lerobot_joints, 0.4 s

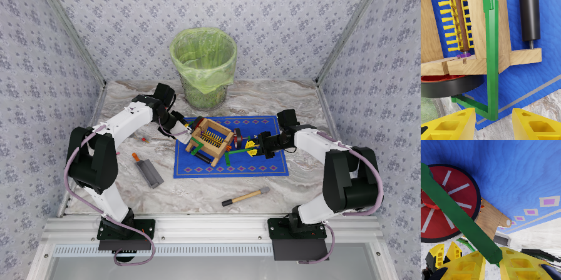R joints 6 90 48 -31 -46 85, 284 -153 93, 13 73 -67, -92 -17 -36, 10. L joints -20 104 78 -46 18 110, 362 118 111, 17 -39 -91, -70 60 -39, 28. Camera -112 -2 853, 50 0 -87, 0 -100 -1
{"right_j1.pos": 6.1, "right_j2.pos": 89.8, "right_j3.pos": 48.3, "right_j4.pos": -31.3, "right_j5.pos": -45.7, "right_j6.pos": 84.7, "right_grip.pos": 11, "left_j1.pos": -20.4, "left_j2.pos": 103.6, "left_j3.pos": 78.3, "left_j4.pos": -46.4, "left_j5.pos": 18.3, "left_j6.pos": 109.8, "left_grip.pos": 30}

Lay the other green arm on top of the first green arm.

{"right_j1.pos": 6.0, "right_j2.pos": 89.8, "right_j3.pos": 48.3, "right_j4.pos": -31.3, "right_j5.pos": -45.7, "right_j6.pos": 84.6, "right_grip.pos": 0, "left_j1.pos": -20.7, "left_j2.pos": 105.6, "left_j3.pos": 77.3, "left_j4.pos": -43.2, "left_j5.pos": 18.0, "left_j6.pos": 109.0, "left_grip.pos": 31}
